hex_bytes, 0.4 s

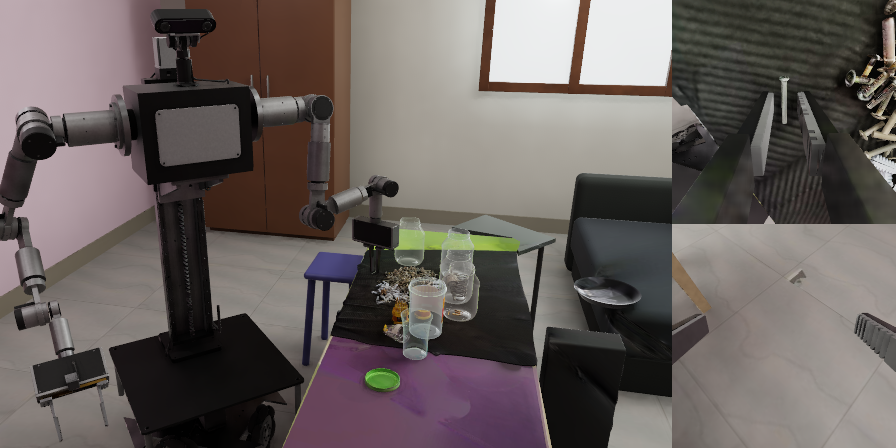R -582 908 1118, 40 64 -66, -86 1 -51, 92. L 133 843 1861, 1 100 0, 81 -1 -58, 15. Base. Camera 860, 0 34 94, 100 0 0

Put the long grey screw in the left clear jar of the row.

80080080080080080000080880582C7FC807805D42800800800
